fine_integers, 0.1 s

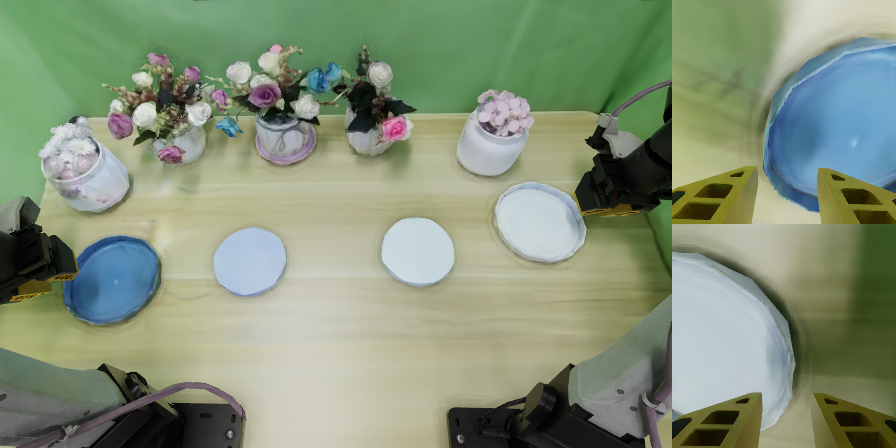R 317 -383 48, -1 13 -99, -1 -99 -13, 24. L 189 409 55, 6 -11 -99, 47 -87 12, 30. Camera -5 6 584, 48 2 -88, 2 -100 -1
31725,-38302,4783,-30117,68,168,2388,18862,40865,5463,29279,7415,486,2985

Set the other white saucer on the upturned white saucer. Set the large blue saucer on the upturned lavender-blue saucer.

31710,-38293,4789,-30100,65,174,2368,18491,40959,5329,29125,7801,333,2862
